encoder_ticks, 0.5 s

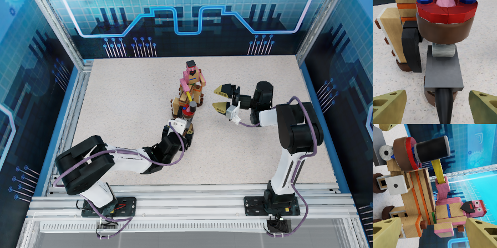R joints 5 111 49 55 -73 -85, 387 -110 163, 19 98 -2, 22 -2 98, 65. L joints -57 92 31 30 -32 -17, 288 32 87, 84 -31 -44, -34 -94 -1, 62. Camera -165 -2 933, 49 1 -87, -1 -100 -2
2100,3308,2601,2679,1214,1080,65,1396,3095,2404,2386,1679,1853,62

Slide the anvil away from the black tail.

2100,3308,2601,2679,1214,1080,64,1409,3143,2438,2423,1693,1864,62
